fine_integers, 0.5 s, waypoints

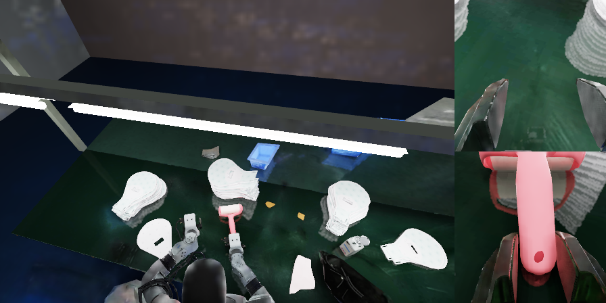R 335 -86 16, 92 4 -40, 4 -100 0, 26. L 401 109 83, 84 4 -53, 4 -100 0, 59. Camera -42 -60 1107, 65 -3 -76, -8 -100 -3
33541,-8643,1591,-26074,-486,-17086,2611,40101,10892,8309,-27342,-626,-15050,5884

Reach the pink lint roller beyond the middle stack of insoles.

31075,-14466,4591,-27705,3793,-17330,0,40048,10842,8224,-27311,-637,-15057,6028
